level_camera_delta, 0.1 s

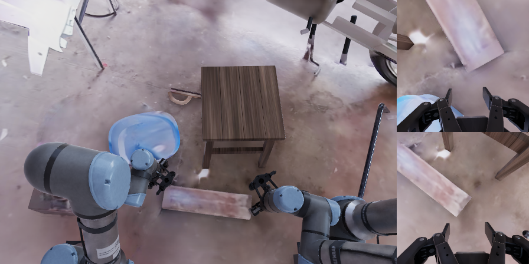R 229 1168 220, -7 99 14, 85 -2 53, 69. L -188 1279 354, 7 100 6, -59 9 -81, 62. Camera 1381, -1 91 41, 100 1 0

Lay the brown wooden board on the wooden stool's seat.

R485598472494490498499 L517511482489528501503
